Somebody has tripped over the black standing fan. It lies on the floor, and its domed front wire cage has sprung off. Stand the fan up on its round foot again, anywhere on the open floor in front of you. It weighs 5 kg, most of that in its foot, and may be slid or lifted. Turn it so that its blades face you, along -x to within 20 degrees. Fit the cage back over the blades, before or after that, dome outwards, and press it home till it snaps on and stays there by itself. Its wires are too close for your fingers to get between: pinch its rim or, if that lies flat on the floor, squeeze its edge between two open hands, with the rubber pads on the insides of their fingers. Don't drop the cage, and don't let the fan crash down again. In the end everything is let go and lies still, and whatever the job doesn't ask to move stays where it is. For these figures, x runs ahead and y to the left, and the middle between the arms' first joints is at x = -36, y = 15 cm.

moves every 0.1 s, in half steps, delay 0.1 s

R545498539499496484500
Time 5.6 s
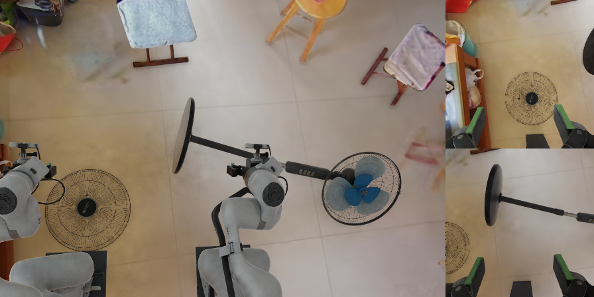C572 R585868339495588547600504504090e581822190 L405865330496587549600502504091e432823182

R591496577500494469500
R634502613498488456500
R659508634493486452500
R667524643487482451500
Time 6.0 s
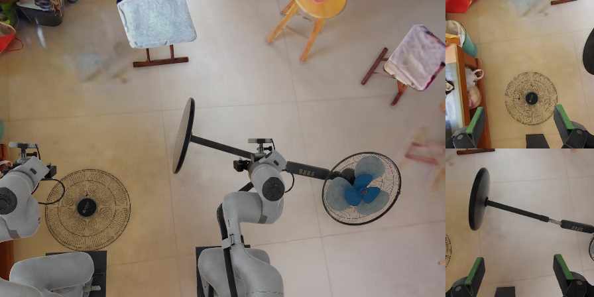C572 R596868347505587548599490507090e580816197 L405865330496587549600502504091e432823182

R671536645485478450500
R671552640481474452500
R669562635481472454500
R667576625481470459500
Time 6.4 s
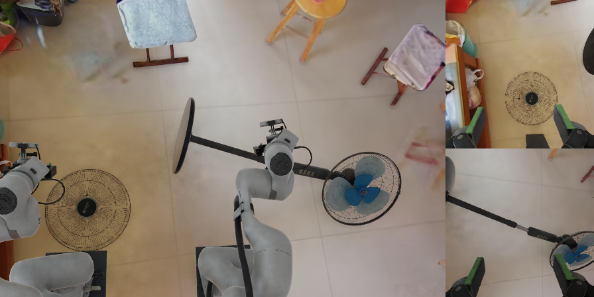C572 R619874364521587545593468519090e580801221 L405865330496587549600502504091e432823182

R667586618480468461500
R663600607481466463500
R661610597481466466500
R653622587482464469500
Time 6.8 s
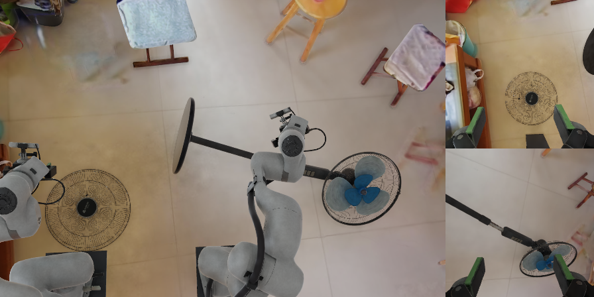C572 R641888379529587541582455536090e585796248 L405865330496587549600502504091e432823182

R649632578483464471500
R639642566485464477500
R635650557486464479500
R625658545488464480500
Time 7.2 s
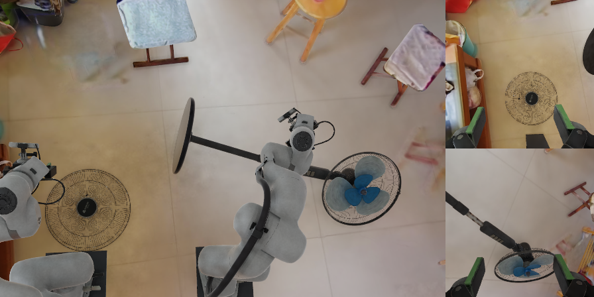C572 R660908386532586538569451553090e590800274 L405865330496587549600502504091e432823182

R618664537488464483500
R605670526493464487500
R598672518496464491500
R589674507499466493500
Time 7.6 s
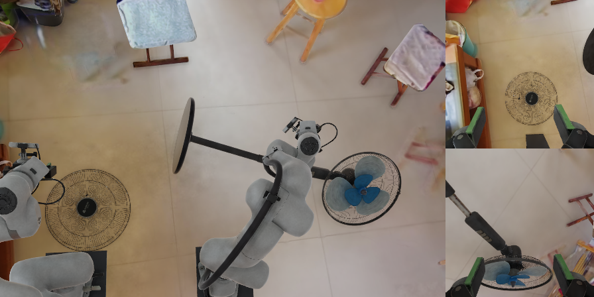C572 R675934388532587538554451569090e603812292 L405865330496587549600502504091e432823182

R582674501501466494500
R568676494504466493500
R557678489507468495500
R544680480509468496500
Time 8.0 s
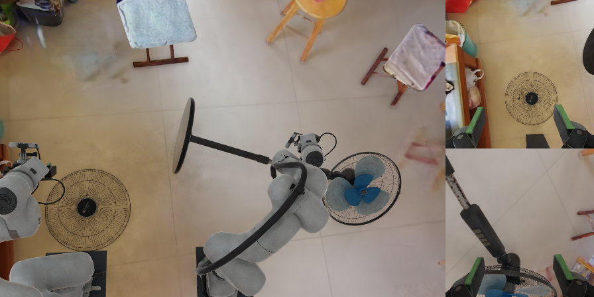C572 R685962384526588540541452578090e624829297 L405865330496587549600502504091e432823182

R536680473513470496500
R524678465516472495500
R514676460518474496500
R498674454521476495500
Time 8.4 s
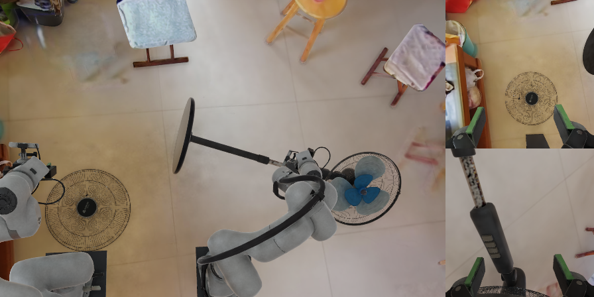C572 R688990375520587546529450582090e641850293 L405865330496587549600502504091e432823182

R489670452523476494500
R496616473521484495500
R506564496516492495500
R516518517510496494500
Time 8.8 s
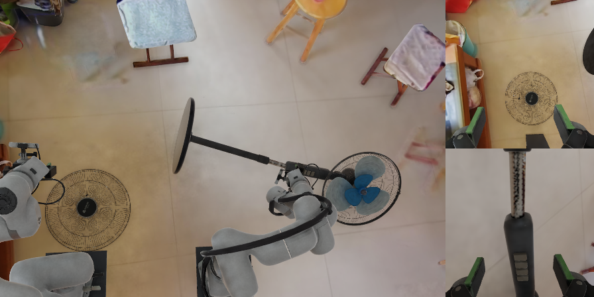C572 R684999365514583553521445581090e652873284 L405865330496587549600502504091e432823182

R520490528508496493500
R515482528505496494500
R511486519504496496500
R508490511
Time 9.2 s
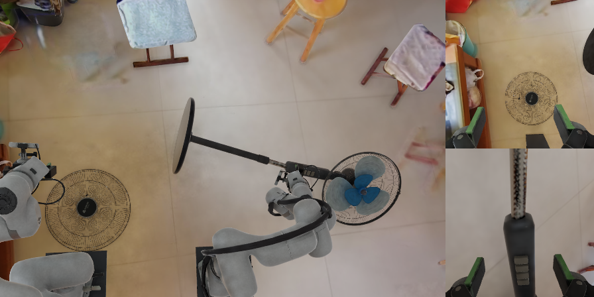C572 R685999367515581556520442579090e653878282 L405865330496587549600502504091e432823182

R505492507
R506494505
R506494505
R506494505
R514520516
R522548527
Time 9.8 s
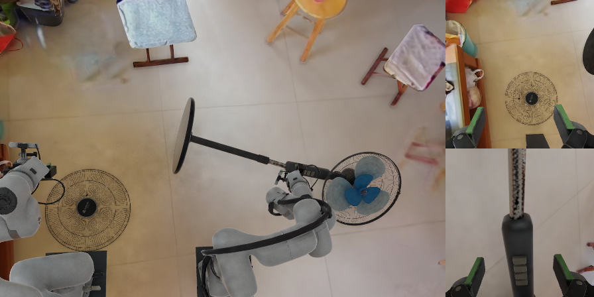C572 R685999367515581556519442579090e653879282 L405865330496587549600502504091e432823182

R527572540504498497500
R528588550
R529592557
R532594561
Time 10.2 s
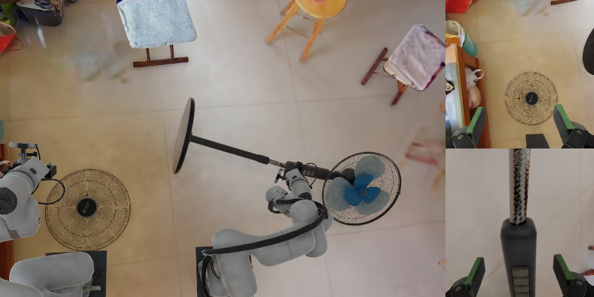C572 R687999372515581557518441579090e652888283 L405865330496587549600502504091e432823182

R530568547504500497460
R529544531504500497460
R526524515502500496460
R521512506501500498460
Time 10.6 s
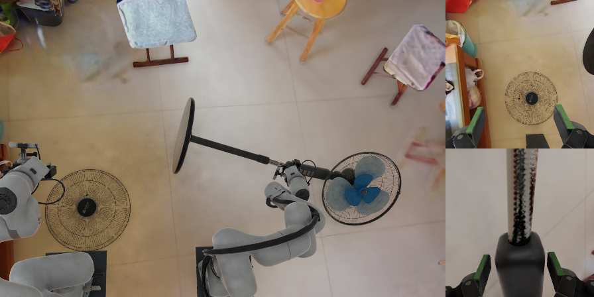C572 R688999378514580558518440578072e649901282 L405865330496587549600502504091e432823182

R516506504501500498460
R511508501498500499460
R512508499498500499460
R512508499498500499460
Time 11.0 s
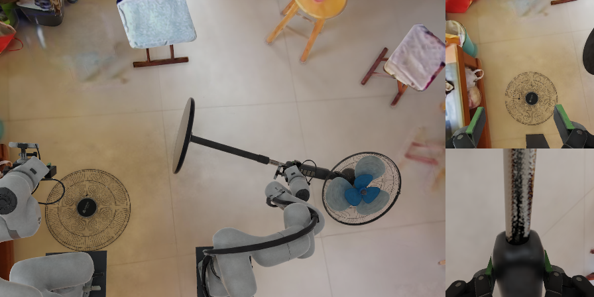C572 R689999379515579559518439577058e648903282 L405865330496587549600502504091e432823182

R512508499
R512508499
R512508499
R512508499
R504482502
R496458503497500496490
R491426509492500494490
R488392514489500490490
R483352525486500488490
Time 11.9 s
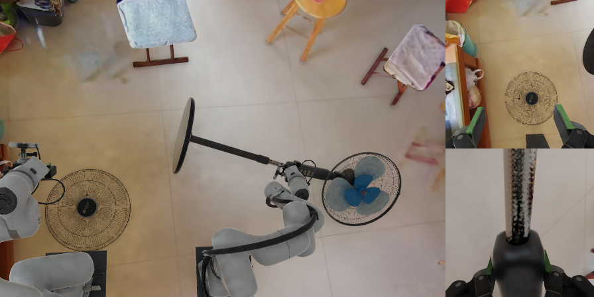C572 R689999378517581556518442579058e647899286 L405865330496587549600502504091e432823182

R485354535492498489490
R487364543499498493490
R484342541500498491490
R486364533502500492490
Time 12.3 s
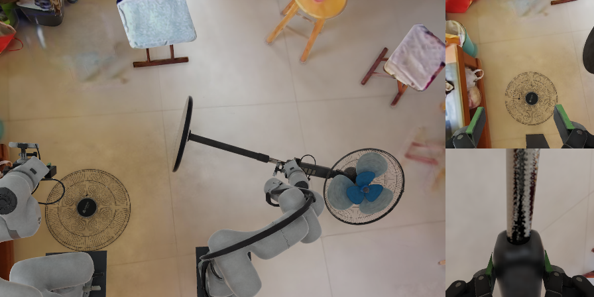C572 R688999380520584551514447583058e644886297 L405865330496587549600502504091e432823182

R477336536495502488490
R481352537498502490490
R473322545494504486490
R477342545497502487490
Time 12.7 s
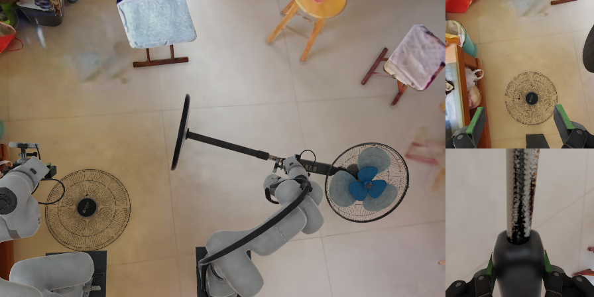C572 R686999381523586546512451586058e639876304 L405865330496587549600502504091e432823182

R484362541501502489490
R472342542497504487490
R477364536500506491490
R465334543494506486490
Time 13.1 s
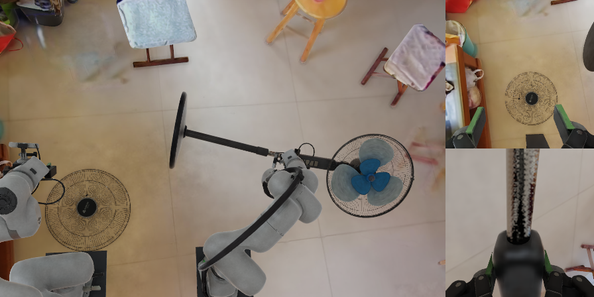C572 R684999384527586543510453588058e632867310 L405865330496587549600502504091e432823182

R471350544497506487490
R476366539500504491490
R463344542499504488490
R470364537503506490490
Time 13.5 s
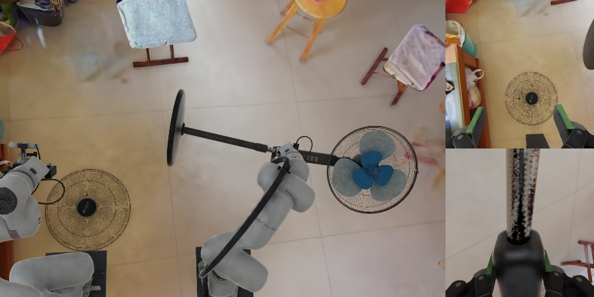C572 R681998387532587538508458590058e621858317 L405865330496587549600502504091e432823182

R456338543497508485490
R462354539499506488490
R446330549499506484490
R455352544504504488490
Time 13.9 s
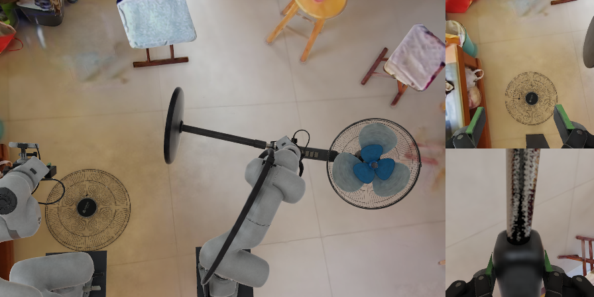C572 R678989389538587532506463593058e608851321 L405865330496587549600502504091e432823182

R443334547501506485490
R454358542503506490490
R438342547502506487490
R451366543506506492490
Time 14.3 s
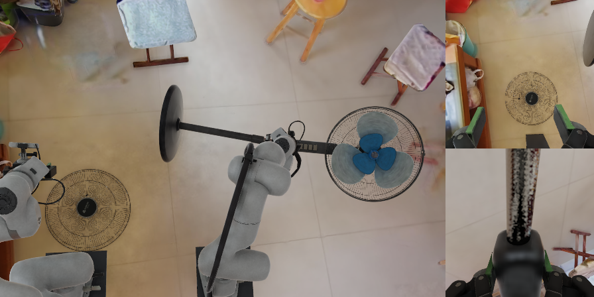C572 R672977393545585527504468595058e592845324 L405865330496587549600502504091e432823182

R438348547505506487490
R450372542507506490490
R433356549506506488490
R418342555505504485490
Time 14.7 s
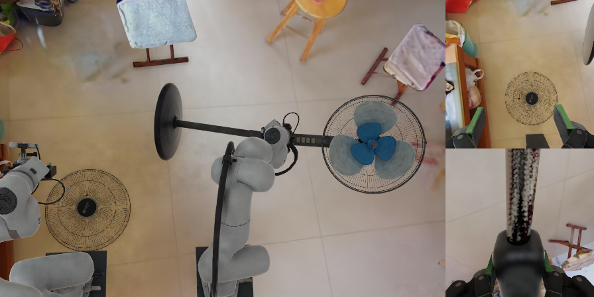C572 R666967398551583523502472596058e576841323 L405865330496587549600502504091e432823182

R431362548508504488490
R414356555507504486490
R404356557507504486490
R423384546507504490490
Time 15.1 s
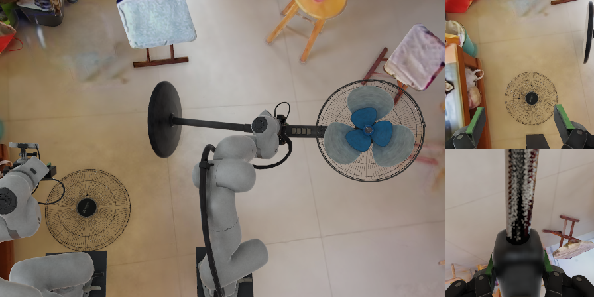C572 R655952404560578519500476597058e558839320 L405865330496587549600502504091e432823182

R410382553509502487490
R399384554508500484490
R381382558506502479490
R401404549508502484490e413504451
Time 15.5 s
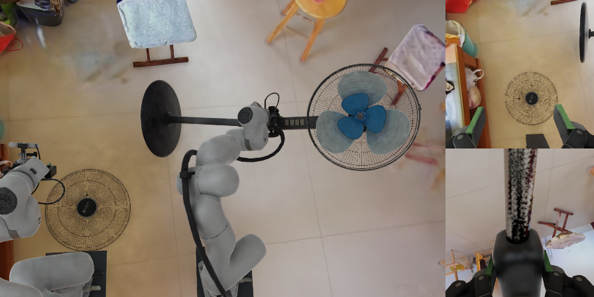C572 R645941408566573518497478598058e546838314 L405865330496587549600502504091e432823182

R390404554507500481490
R397418553508500484490
R397424553506500483490
R395428552506500483490
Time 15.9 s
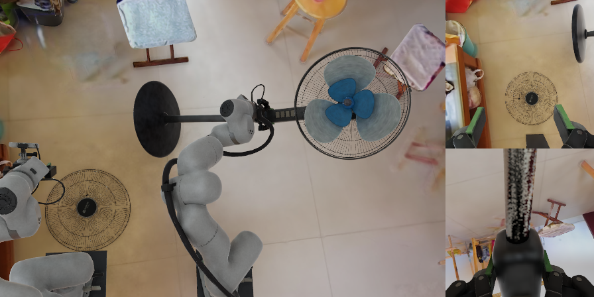C572 R633929411572566518494480598058e534839308 L405865330496587549600502504091e432823182

R414444546508500488490
R412448545508500488490
R409450543508498488490
R401448544507498486490
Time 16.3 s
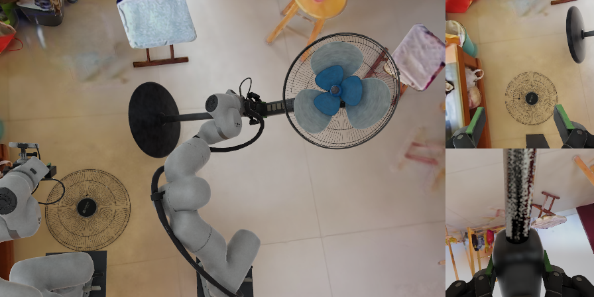C572 R622922415577560519490482598058e526842303 L405865330496587549600502504091e432823182

R415456540508500488490
R407456542508498488490e476510481
R405458542508498488490e478510482
R402458542508496488490
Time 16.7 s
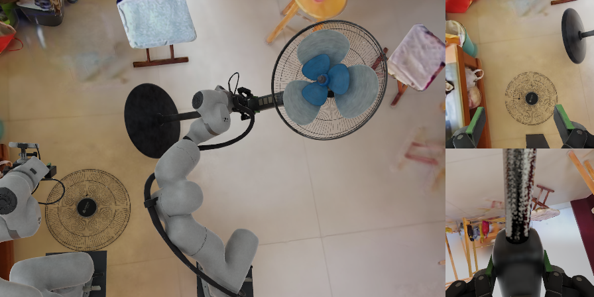C572 R612915419582554521486483598058e521844299 L405865330496587549600502504091e432823182

R417468536509498491490
R420472534508498493490
R431478535508498493490
R440484530509500496490
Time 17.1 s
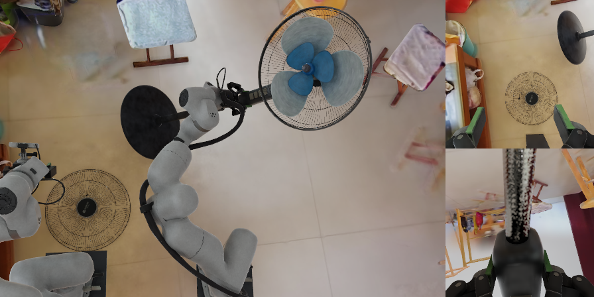C572 R602910422584548524481485597058e518846297 L405865330496587549600502504091e432823182

R446488527508500497490
R454492524508500497490
R461494520509502500490
R464496518509502500490
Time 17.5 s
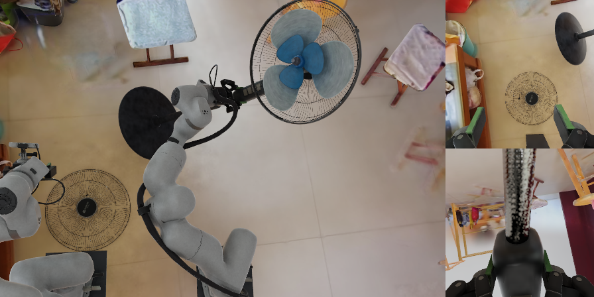C572 R595907425586544526478487597058e516848295 L405865330496587549600502504091e432823182

R468498515509502500490
R469498513509502500490
R469498513509502500490
R474500511510504503490
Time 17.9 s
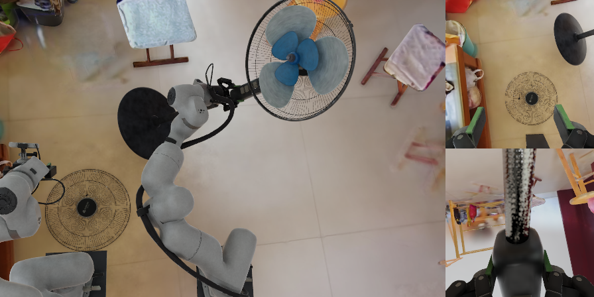C572 R593906426586543526477487596058e516848295 L405865330496587549600502504091e432823182

R479502510510504503490
R485506508509504505490
R487506507509504505490
R488506505509504505490
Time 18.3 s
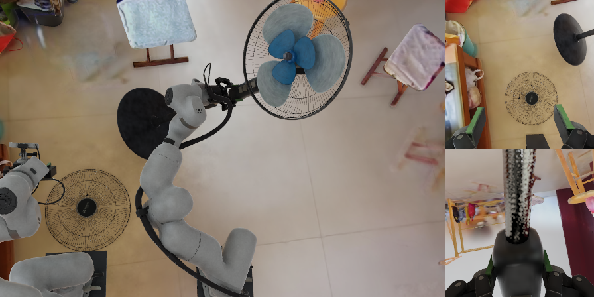C572 R591905426587542527476487596058e515849295 L405865330496587549600502504091e432823182

R500500500500500500490
hold
hold
hold
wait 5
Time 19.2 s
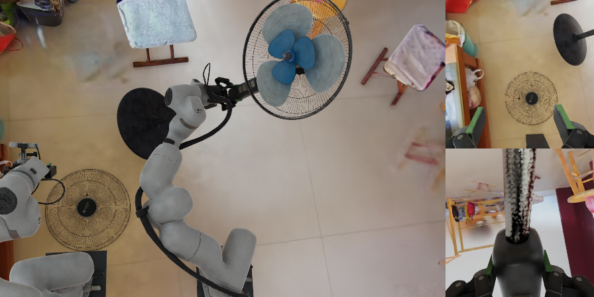C572 R591905426587541527476487596058e515849294 L405865330496587549600502504091e432823182

hold
R473492504500496496490
R445482508500492491490
R436480510501490489490
R415476513500488487490
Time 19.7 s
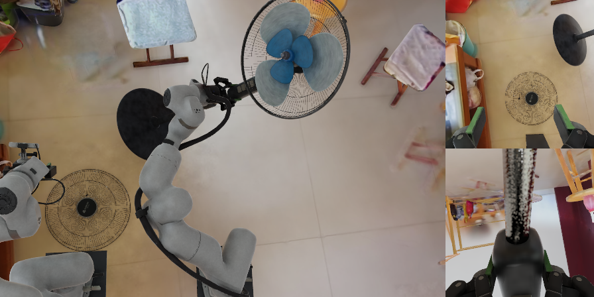C572 R589904427587539529474488596058e514849294 L405865330496587549600502504091e432823182

R406474513502488483490
R401470515501488480490
R427478510502492483490e481526484
R431482512502492483490e481528488
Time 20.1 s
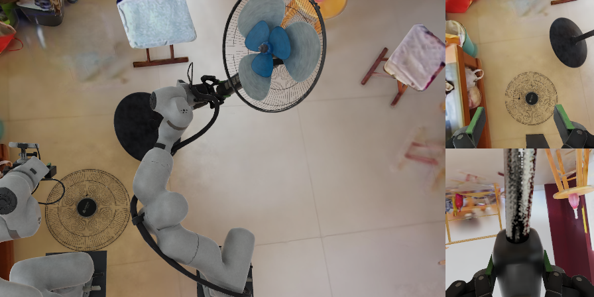C572 R575900429587534535466490594058e511850290 L405865330496587549600502504091e432823182

R433482513502494483490
R430480514503494481490
R452486511503496486490
R446488513504494484490
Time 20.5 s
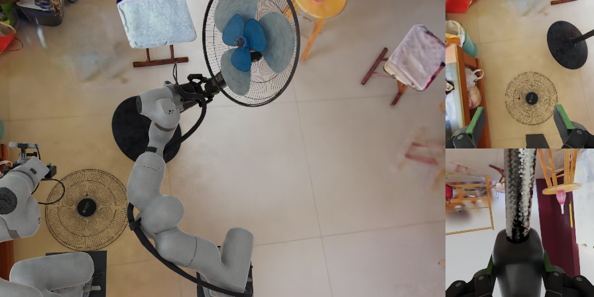C572 R563898430587528541460493591058e509852287 L405865330496587549600502504091e432823182

R441486515505492482490
R434482516503492481490
R426480518504490479490e489534499
R420482520504488479490
